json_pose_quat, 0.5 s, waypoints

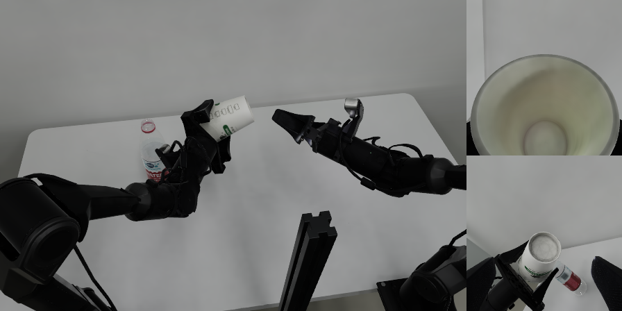R 284 -75 301, 68 73 4, 52 -44 -73, 99. L 334 63 265, 90 -42 -9, 25 35 90, 75. Camera -235 102 834, 64 -9 -77, -13 -99 0
{"right": {"position": [0.284, -0.075, 0.301], "rotation": [0.528, -0.693, -0.001, -0.491], "gripper": 0.099}, "left": {"position": [0.334, 0.063, 0.265], "rotation": [0.636, 0.521, 0.521, 0.228], "gripper": 0.075}}

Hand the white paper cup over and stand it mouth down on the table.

{"right": {"position": [0.277, -0.086, 0.291], "rotation": [0.524, -0.707, 0.016, -0.473]}, "left": {"position": [0.329, 0.027, 0.266], "rotation": [0.660, 0.494, 0.534, 0.186], "gripper": 0.074}}
